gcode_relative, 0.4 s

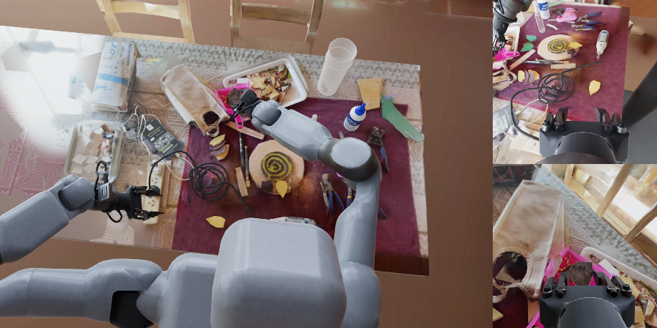R 714 95 59, 56 41 -72, 77 -59 26, 47. L 259 279 169, 17 -62 -76, -97 -26 0, 55. Camera 21 7 1380, 31 2 -95, 10 -99 2

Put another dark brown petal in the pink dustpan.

T1 G91 G1 X1.5 Y0.7 Z-4.4 A0.0 B0.0 C0.0 S3.3
T2 G91 G1 X0.0 Y0.0 Z0.0 A0.0 B0.0 C0.0 S55.7
